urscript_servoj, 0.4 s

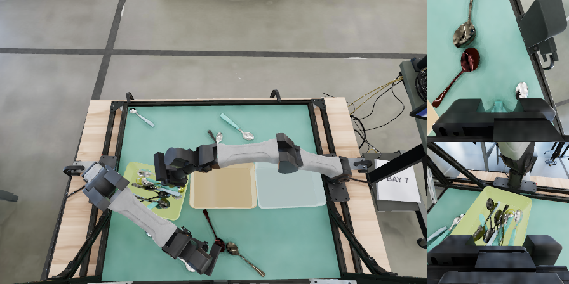R joints -4 152 142 -34 -8 -6, -25 183 78, -14 71 -69, 98 18 -2, 36. L joints -33 128 93 -44 -3 -13, -256 126 14, -8 -19 -98, -92 40 0, 17. Camera -297 19 1019, 42 0 -91, -1 -100 -1
servoj([-0.0661, 2.6460, 2.4745, -0.5990, -0.1353, -0.1047]) # right
rq_move(130) # right
servoj([-0.5690, 2.2421, 1.6294, -0.7603, -0.0481, -0.2300]) # left
rq_move(197) # left

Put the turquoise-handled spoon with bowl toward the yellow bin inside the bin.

servoj([-0.1103, 2.3764, 2.1646, -0.4980, -0.0726, -0.0510]) # right
servoj([-0.5689, 2.2007, 1.7063, -0.8860, -0.0468, -0.2303]) # left
rq_move(255) # left
